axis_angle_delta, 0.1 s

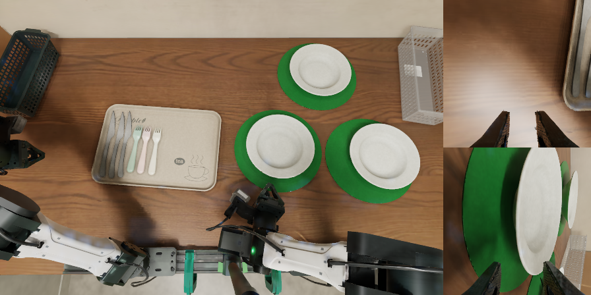R 184 -100 69, 86 -21 -47, 42 -24 88, 32. L 269 523 122, 27 -25 -93, 0 -97 26, 22. Camera 63 34 785, 33 -1 -95, 0 -100 1

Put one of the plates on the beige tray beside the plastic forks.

right position: 0.3 -1.9 0.0; rotation: -0.88 -0.17 0.44 9.1; gripper: 3.2
left position: 0.0 0.0 0.0; rotation: 0.50 -0.81 -0.32 0.1; gripper: 2.1
